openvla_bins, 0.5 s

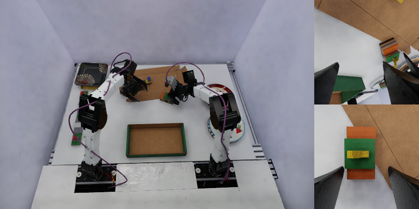R 96 -51 1087, -66 8 75, 36 -84 41, 74. L -94 -58 1034, 25 28 93, 59 -80 9, 76. Camera 953, 1 -51 -86

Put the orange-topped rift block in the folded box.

128 129 128 128 128 128 203 128 128 128 128 128 128 210
